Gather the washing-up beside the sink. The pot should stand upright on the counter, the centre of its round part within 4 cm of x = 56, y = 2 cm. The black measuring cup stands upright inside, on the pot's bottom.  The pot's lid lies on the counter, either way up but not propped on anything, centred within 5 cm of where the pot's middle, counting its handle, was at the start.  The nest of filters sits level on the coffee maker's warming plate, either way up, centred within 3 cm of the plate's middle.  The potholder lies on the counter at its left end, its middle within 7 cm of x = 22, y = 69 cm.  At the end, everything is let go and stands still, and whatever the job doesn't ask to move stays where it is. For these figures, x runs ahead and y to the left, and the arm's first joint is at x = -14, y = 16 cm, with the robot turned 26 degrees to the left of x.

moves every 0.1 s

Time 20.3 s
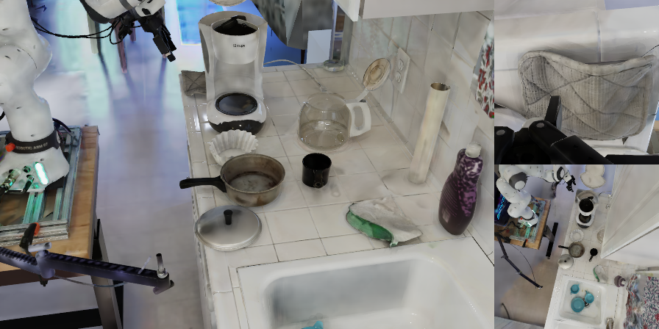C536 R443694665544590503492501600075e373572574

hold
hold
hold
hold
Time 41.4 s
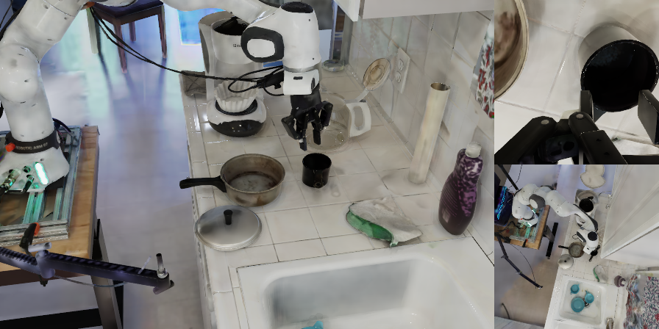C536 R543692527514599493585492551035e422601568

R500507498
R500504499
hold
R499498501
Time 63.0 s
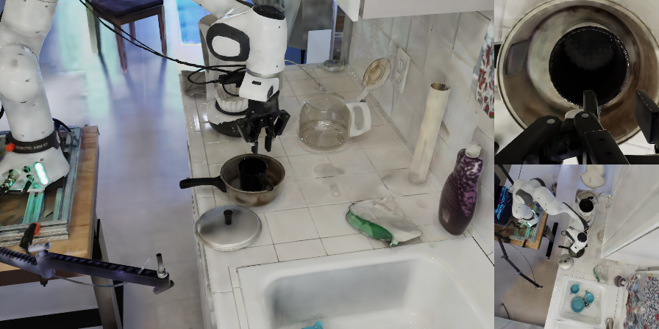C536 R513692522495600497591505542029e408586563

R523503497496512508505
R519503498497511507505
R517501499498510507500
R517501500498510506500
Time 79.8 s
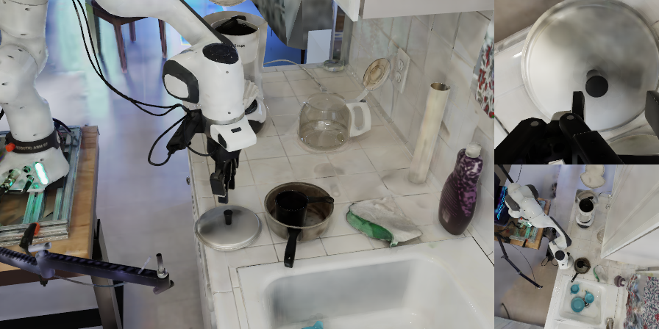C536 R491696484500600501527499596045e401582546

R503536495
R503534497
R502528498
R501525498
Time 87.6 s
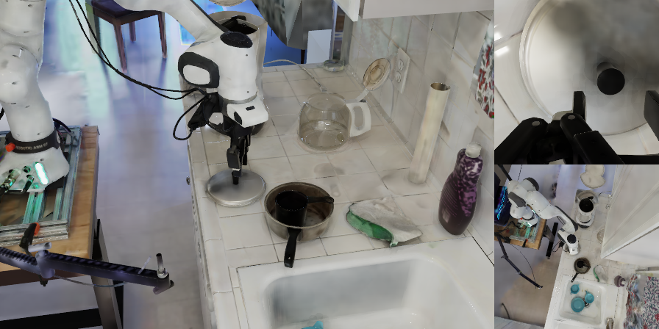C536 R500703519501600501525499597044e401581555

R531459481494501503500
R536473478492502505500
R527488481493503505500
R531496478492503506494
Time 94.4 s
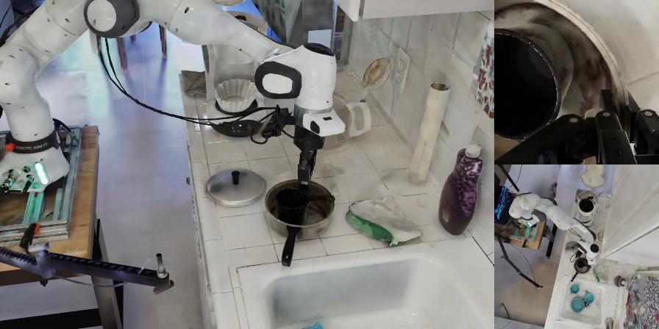C536 R539709505495599484527516595006e430614551

R497484498
R498489497
R498495496
R499501496
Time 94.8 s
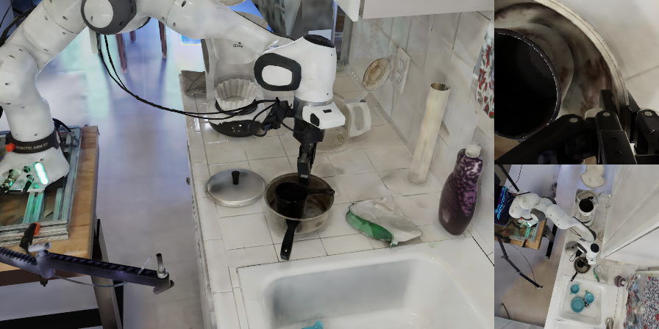C536 R538704505495599485527516595006e429611551

R499504496
R500504498
R500504499
R500504499
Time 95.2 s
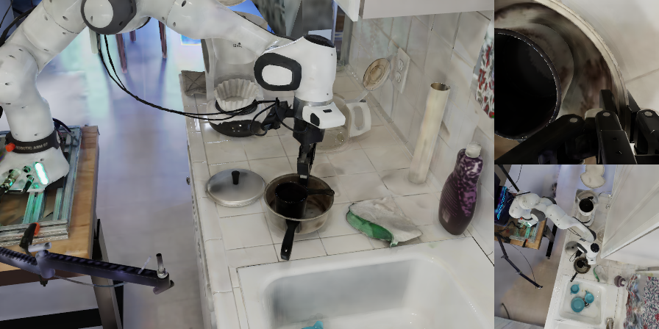C536 R538705505495599484526517595006e429611551

R501504500
R501503500
R502501500
R502500500
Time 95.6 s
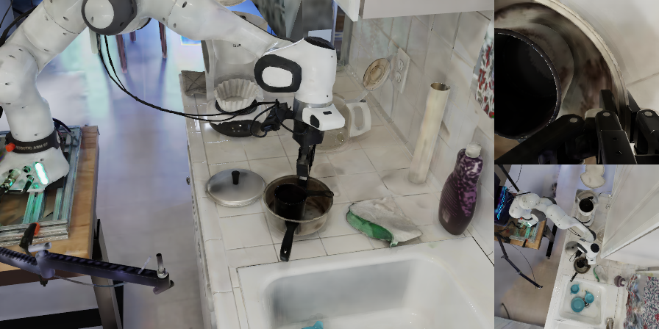C536 R537706505494598484526517595006e430612551

R502499500
R502499500
R502499500
R502499499
R502499499
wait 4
R492500495
R485500489
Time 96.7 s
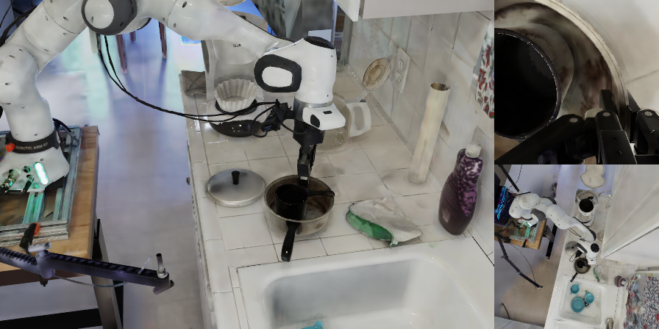C536 R538706504495598483526517595006e429611551

R472501482500499500494
R460500477
R459499481502497501494
R458501484503497501494
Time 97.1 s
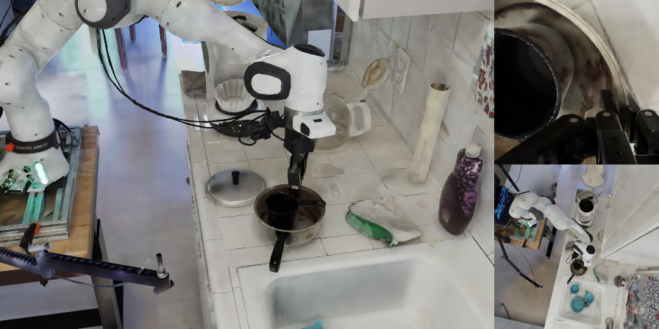C536 R531707496495598482527519594006e427607550

R459505487503496500494
R468511493503496500494
R476515498502496500494
R484511503502497500494
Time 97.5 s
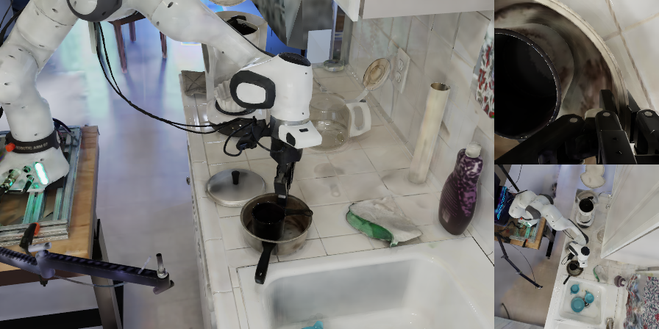C536 R524710493495598482527518595006e424603550

R490506505502497500494
R492502506502497500494
R492502506502498501494
R492502506502498501494
R492502506502498501494
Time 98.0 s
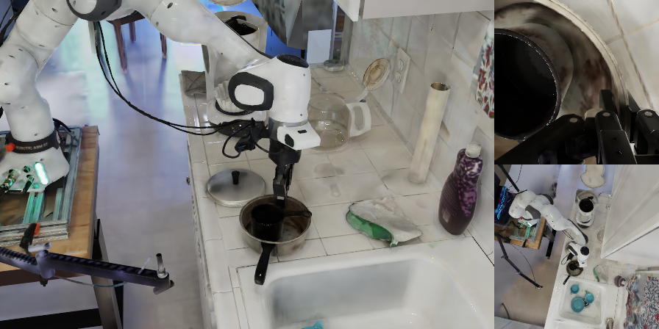C536 R524711492495598482526519595006e424603550

R493502506502498501525
R494502506502499500525
R495502505502499500524
R498501503501500500514
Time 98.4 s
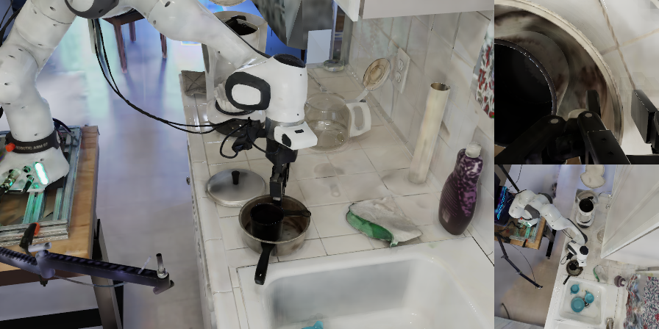C536 R521711494495598483524518595028e423601550

R500501500501500500505
R502501499
R502501499
R502501499
R502501499
R502501499
R502501499
R503501499
R503491501
R504482503
R501463505501500499507
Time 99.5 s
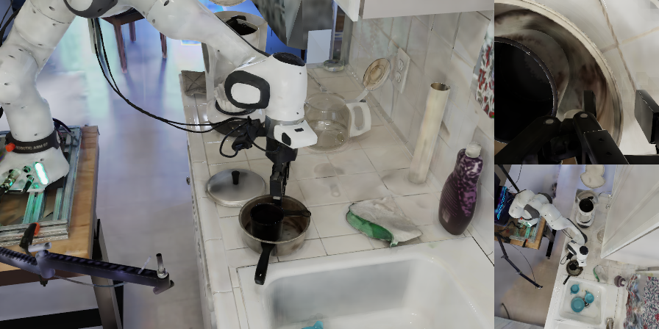C536 R522709494496599483524517596032e422600550

R496446506503500500507
R483436503507500500527
R473432499510500499522
R467440494512501499536
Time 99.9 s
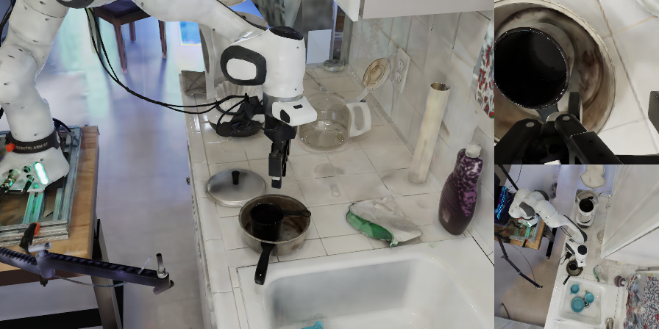C536 R521692494498599489524511596054e416594549

R464451493512501499526
R467466497511500500525
R473478501509500500516
R482489506506500501507
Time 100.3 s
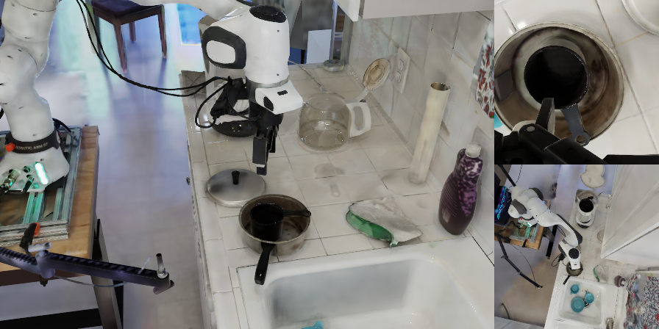C536 R513680490501600498524502597084e409587546

R488497508504500501500
R492501508
R493502507
R493501506
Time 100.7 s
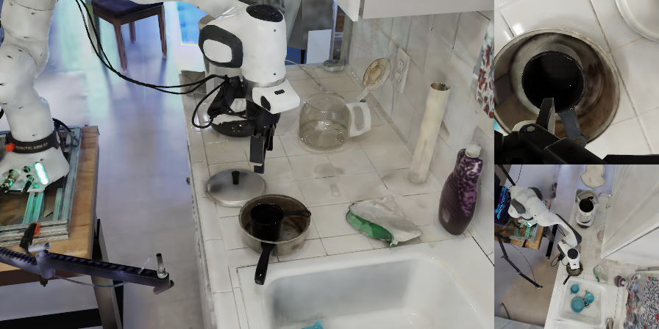C536 R512680491501600500524500597084e408587546

R494500505
R494499504
R496499503
R497499502
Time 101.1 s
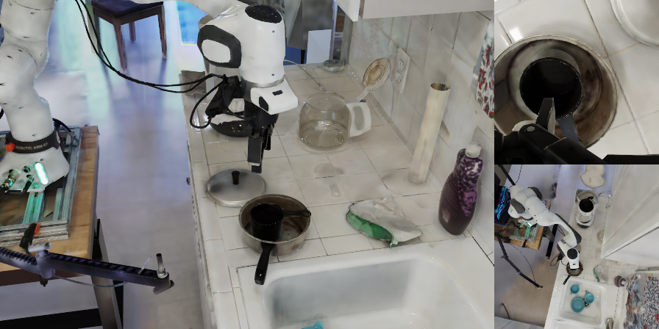C536 R511680492500600501524499597084e407586546

R499499502
hold
hold
hold
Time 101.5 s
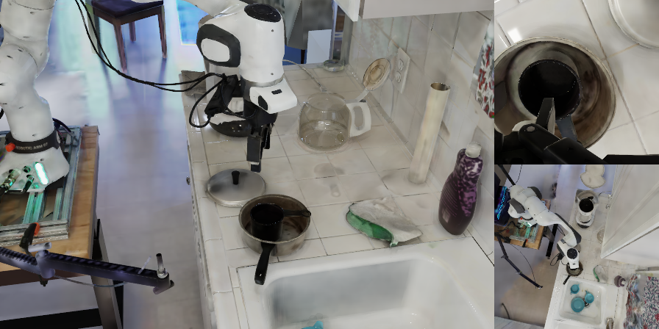C536 R511680492500600501524499597084e407586546

hold
hold
hold
hold
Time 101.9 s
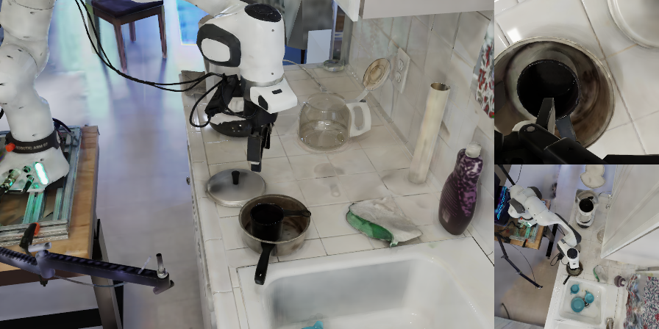C536 R511680493500600501524499597084e407586546

hold
hold
hold
hold
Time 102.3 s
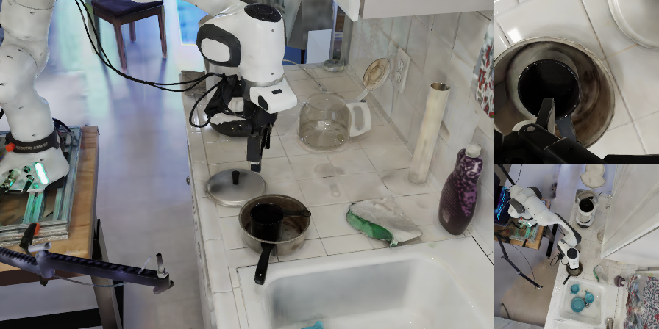C536 R511680492500600501524499597084e407586546

hold
hold
hold
hold
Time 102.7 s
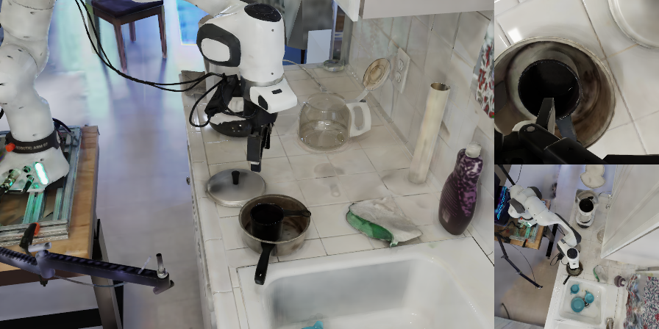C536 R511680492500600501524499597084e407586546

done
